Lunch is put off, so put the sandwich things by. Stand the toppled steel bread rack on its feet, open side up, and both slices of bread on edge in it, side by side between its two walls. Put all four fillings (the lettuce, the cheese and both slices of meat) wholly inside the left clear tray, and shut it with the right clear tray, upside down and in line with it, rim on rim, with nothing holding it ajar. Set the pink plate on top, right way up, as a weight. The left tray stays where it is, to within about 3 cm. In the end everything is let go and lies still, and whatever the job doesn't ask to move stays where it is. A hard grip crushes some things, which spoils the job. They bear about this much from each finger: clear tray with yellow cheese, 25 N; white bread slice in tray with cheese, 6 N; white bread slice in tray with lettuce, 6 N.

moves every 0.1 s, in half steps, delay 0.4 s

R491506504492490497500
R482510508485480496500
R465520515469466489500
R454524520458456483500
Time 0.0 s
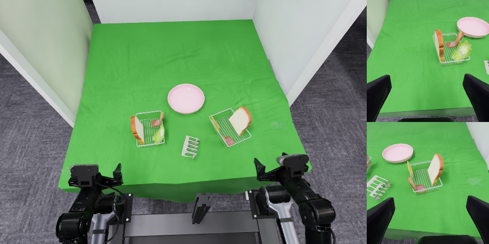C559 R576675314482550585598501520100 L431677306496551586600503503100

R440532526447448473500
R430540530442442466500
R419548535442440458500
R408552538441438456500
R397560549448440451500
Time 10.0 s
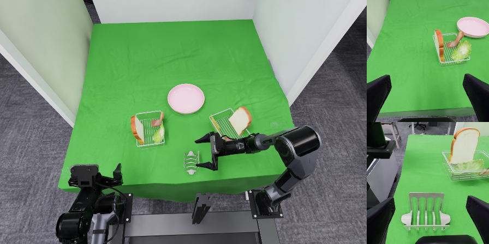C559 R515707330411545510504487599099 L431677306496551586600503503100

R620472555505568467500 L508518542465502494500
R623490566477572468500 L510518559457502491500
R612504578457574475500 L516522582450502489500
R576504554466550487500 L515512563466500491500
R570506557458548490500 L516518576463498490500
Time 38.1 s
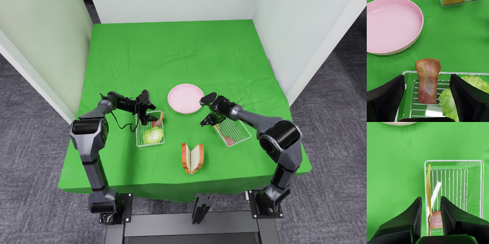C559 R538715374508595530589480541026 L469715385570569518521504402062

R499518503 L506512504
R498512501 L501506502
R500510500 L499504503
R499510498 L498506501
R499510498 L498506501
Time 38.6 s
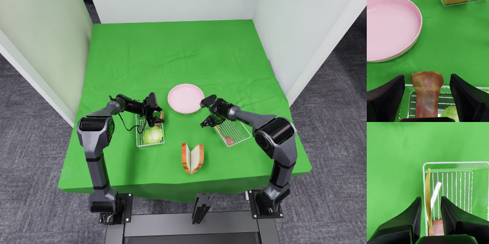C559 R539721376508595530589480540026 L475721386570569518521504402062

R499508498 L500504500
R500506500
hold
hold
hold
hold
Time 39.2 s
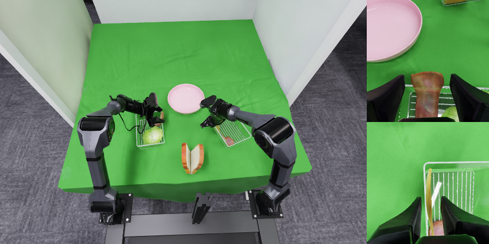C559 R539723376508595530589480541026 L475721386570569518521504402062

R500498500500500500479 L500500500499500498479
R500498500500500500479 L500502500499500498479
R500500500500500500491 L500500500500500500488
hold
hold
hold
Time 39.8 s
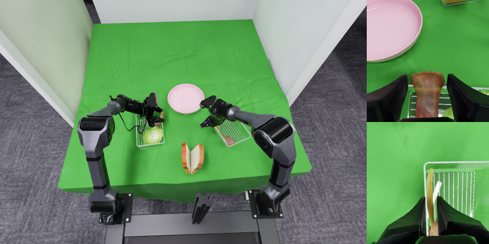C559 R539723376508595530589480541010 L475721386570569518521504402050

R500480500 L491486500499500503507
R502462499 L483470501498502505500
R504430500 L478480501492504521500
R503402501 L476492495487506536500
R494388496499504513500 L474506491486506548500
R484388487496506526500 L479512487486506554500
R460420478490510548500 L479514487488502558500
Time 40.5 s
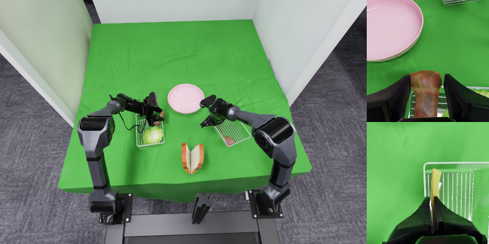C559 R539721377508595530589479541004 L474721387569570517521503402045

R438452473488514567500 L476516491491498559500
R428476470485516572500 L474516491494494557500
R425482474489518570500 L473518492499494557500
R434482479492516558500 L475522493500494550500
R441480484496516550500 L479522496499494544500
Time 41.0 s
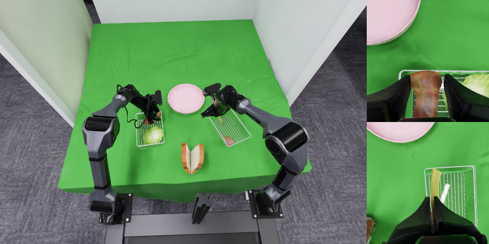C559 R536702376495596528593494537004 L470722386544590509518501402045

R454480490497512538500 L484526498497496534500
R465482494498510531500 L487528499497498528500
R477484497500506520500 L491528500497498523500
R487486499502504510500 L491526500497500523500
R494486501502502505500 L493516499498500516500
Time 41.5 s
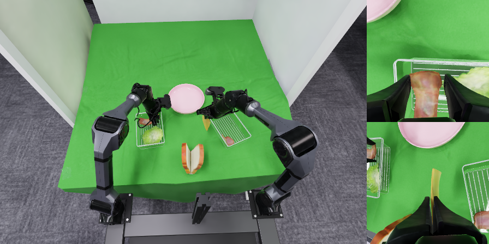C559 R523701370459588523590536523004 L467727385509599508519506402045

R496486502 L494506501500500511500
R496488500 L492498501
R496488500 L493496503
R496490500 L494496501
R496494502 L496496500
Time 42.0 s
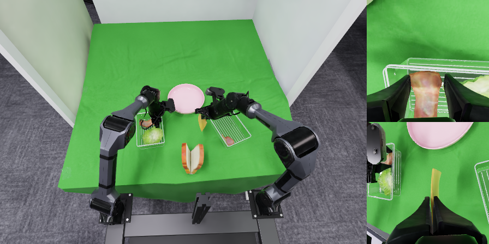C559 R521700370454585524588542520004 L466732385498600506519506402045

R498496501 L496498500
R498498501
hold
hold
hold
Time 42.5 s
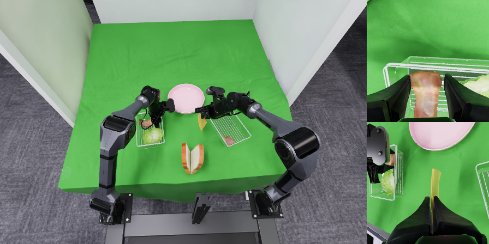C559 R521699370453585525588543520004 L466732385497600506519507402045

L500498500500500500514
L500498500500500500509
hold
hold
hold
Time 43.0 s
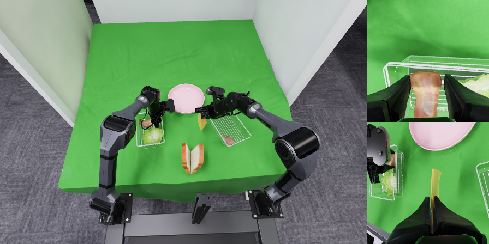C559 R521699370452585525588544520004 L465732385496600506519507402047

hold
L502478499
L502458499
L494424487498498496500
L486400478499494492500
L454396450495484478500
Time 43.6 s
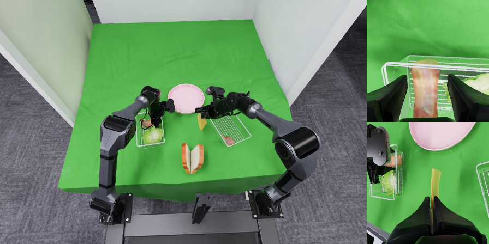C559 R521699370452585525588544520004 L465732385496600506519507402055

L429400428493474464500
R479504496498498505500 L409412411493464455500
R456508493493496509500 L405416406499460452500
R419514489487492516500 L409418407508456453500
R391522484483490521500 L412416409516452452500
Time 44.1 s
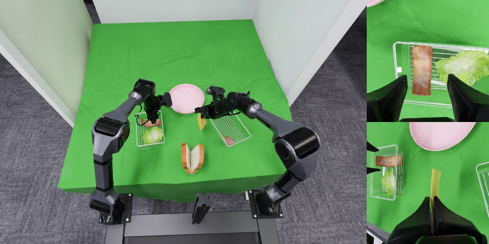C559 R521699370452584525588544520004 L460713379504600505526504404055

R361528478479488527500 L419420420523450457500
R345530474476490530500 L427424427528450464500
R336528473475490533500 L439436441529454472500
R333528472475492533500 L449446453530458478500
R338526475477494532500 L462460468524468485500
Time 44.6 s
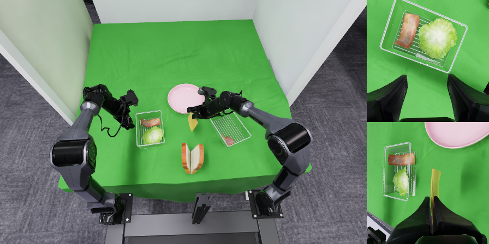C559 R505701369442580516581555520004 L439695359531594516556496417055

R345526476479494531500 L472470480519474489500
R373538479482496528500 L483484492512484493500
R398548481485498522500 L493492499508492494500
R436560489490498513500 L498498505505496496500
R462564493494498507500 L500500504
